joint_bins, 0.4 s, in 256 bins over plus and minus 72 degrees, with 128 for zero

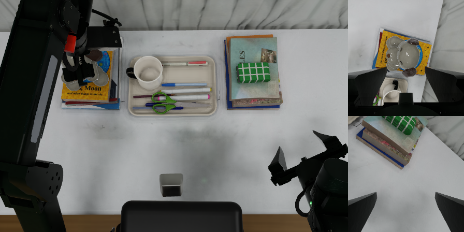R joints -6 52 19 -5 0 138, 286 -274 132, 76 -3 -65, 39 -79 48, 83. L joints -9 127 130 -83 -18 69, 462 249 228, 21 28 -94, 94 22 27, 69. Camera 156 9 843, 26 2 -97, 2 -100 -1

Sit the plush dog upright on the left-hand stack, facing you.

128 128 128 128 128 128 255 138 81 64 148 141 128 213
